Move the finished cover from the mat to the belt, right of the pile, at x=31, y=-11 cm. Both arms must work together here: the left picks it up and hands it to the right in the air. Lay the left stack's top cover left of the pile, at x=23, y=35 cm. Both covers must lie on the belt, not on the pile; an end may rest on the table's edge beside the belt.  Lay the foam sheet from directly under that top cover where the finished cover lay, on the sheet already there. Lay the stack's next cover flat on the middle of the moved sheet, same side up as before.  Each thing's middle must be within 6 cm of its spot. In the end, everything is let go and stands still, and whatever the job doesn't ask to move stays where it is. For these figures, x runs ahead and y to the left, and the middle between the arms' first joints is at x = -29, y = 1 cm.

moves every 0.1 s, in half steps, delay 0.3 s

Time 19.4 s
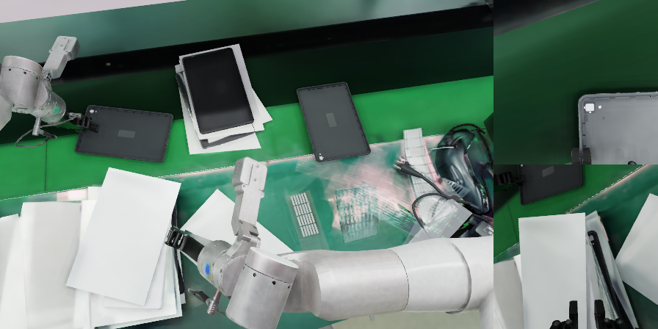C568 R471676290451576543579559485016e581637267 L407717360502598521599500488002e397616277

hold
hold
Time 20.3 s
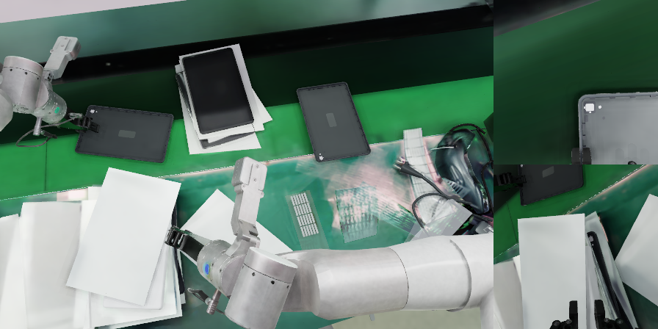C568 R471676290453577543580558484016e580636268 L407717360502598521599501488002e397616278

R460540504497500476500e414458536 L507428490
R467528511502500485500 L519404480
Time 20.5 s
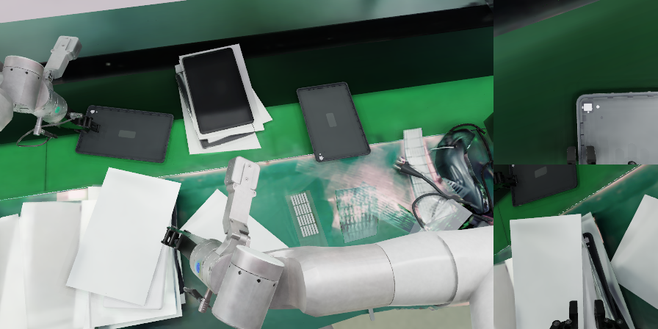C568 R470679291458580543583553483016e575635271 L407716360502598521599501487010e397616277

R477528508499500493500 L531390471
R479528503 L535388467
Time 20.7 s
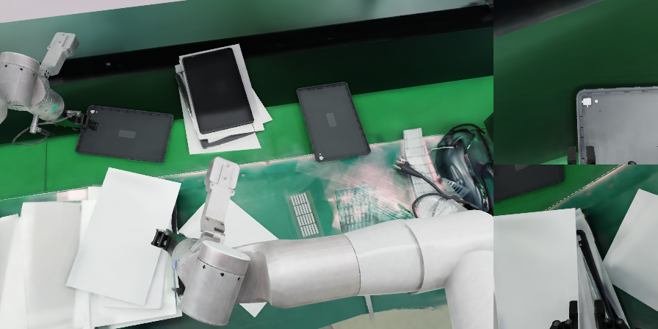C568 R466684291467585541588543481016e566633274 L407712359502598520599501487010e395614276

R492520500499500501494 L528414474
R497510494500500500494 L519440485
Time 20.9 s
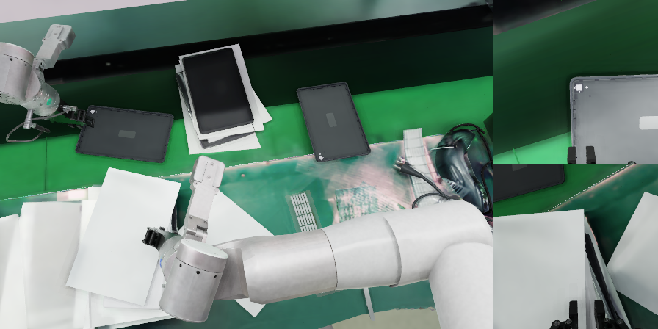C568 R463686292471586542590540481016e561631276 L410703356502598520599501488010e391610272

R500504497500500500486e498490504 L507472490
R499502496499500499489e497490506 L501488499
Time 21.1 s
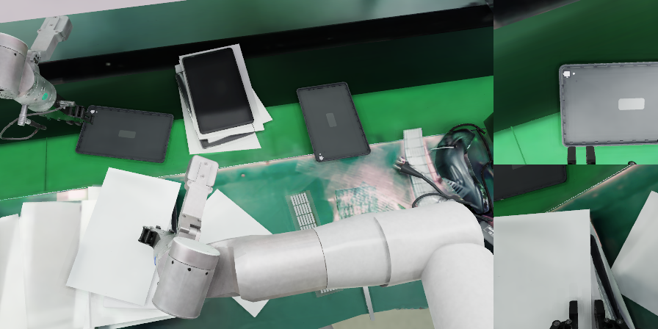C568 R461689293471586542590539481016e559631275 L413693353502598520599500488010e388607269

R500498500500500500492
R500500500500500500492
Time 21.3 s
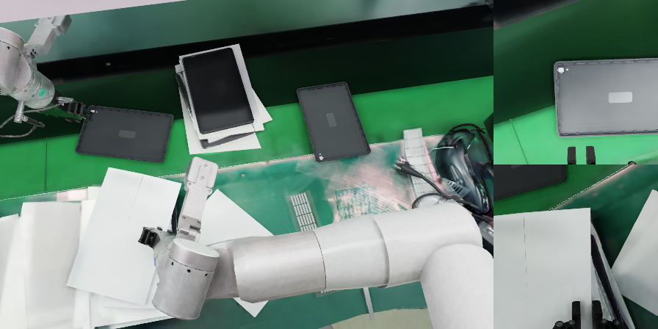C568 R461690293471586542590539481011e559631275 L415688352503598521599500488010e386606267

R501502499500500500492
R501492499500500506492
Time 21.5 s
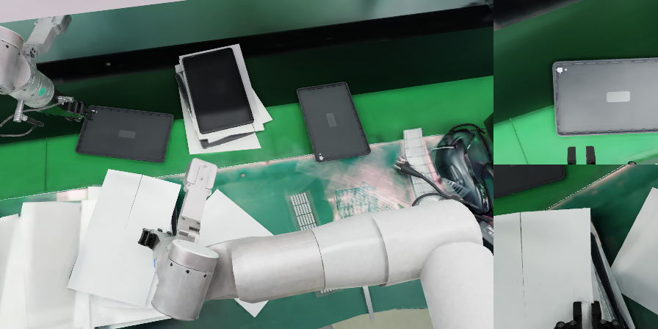C568 R461690293471586542590539481009e558631276 L415687352503598521599500487010e386605267

R501484499501498510492
R504468502503498521492 Le503484503
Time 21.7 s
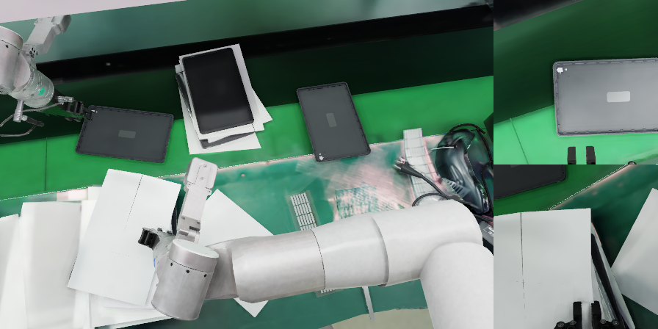C568 R461690293471586542590539481009e559631276 L415687352503598521599500487010e386605267

R507456502507498531492 Le504480504
R513452502506500536492
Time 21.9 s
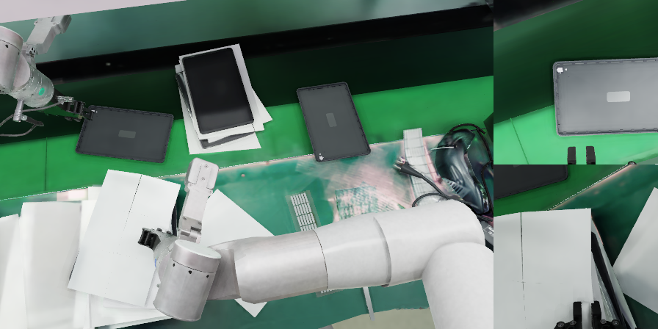C568 R461688292469585542589541481009e560631275 L415687352503598521599500487010e386605267

R513452499504498534492
R511466500503500524492
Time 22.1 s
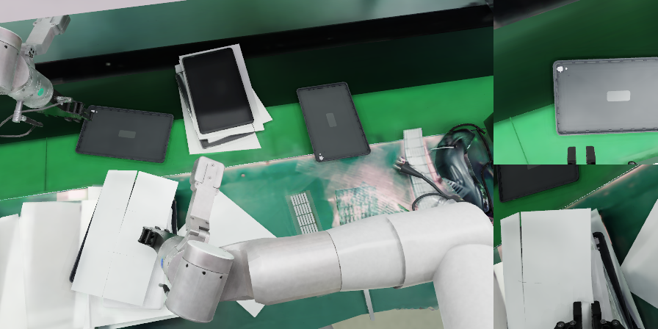C568 R461684293461581543585550484009e565632275 L414687351503598521599500488010e386604267

R508478500501500516492
R504490499500500508492
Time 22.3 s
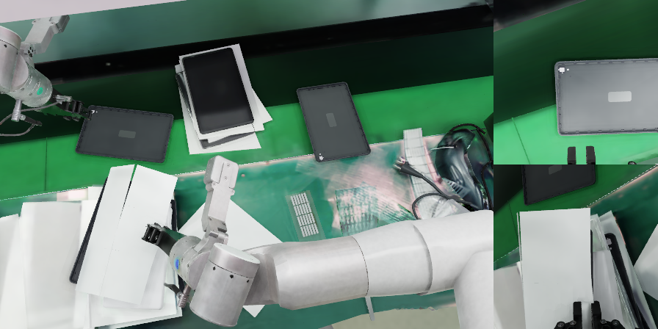C568 R461679293450574545578561486009e572633273 L414687352502598521599500488010e386603267

R503498500e507512490 Le504486504
Re502510493 Le504486504
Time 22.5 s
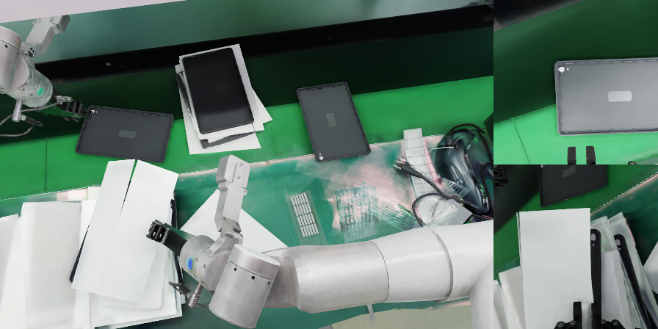C568 R462676293445570546573567487009e577634271 L414687352502598521599500488010e386603267

hold
hold
